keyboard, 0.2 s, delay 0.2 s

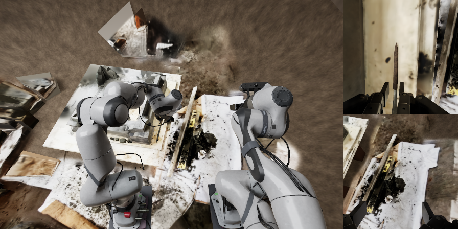R 334 797 534, -2 88 47, 100 0 3, 88. L -92 1153 669, -29 95 6, 94 30 -16, 21. Camera 1192, -2 84 54, 100 2 0

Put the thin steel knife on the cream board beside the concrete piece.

L> d12 r40 s2 z43
